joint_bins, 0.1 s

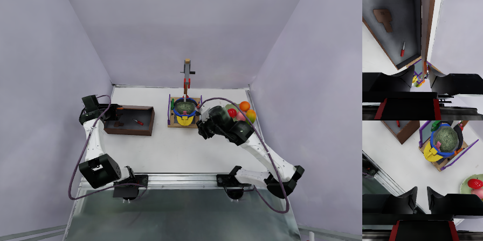R joints 44 66 76 -54 -1 0, 212 -98 274, 50 50 -71, 71 -71 0, 32. L joints 23 77 71 -42 17 -72, 359 373 234, 69 -2 -73, 73 0 69, 42. Camera -132 25 973, 50 -2 -87, -1 -100 2

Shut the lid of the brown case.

128 128 128 128 128 128 89 132 121 113 138 132 130 115
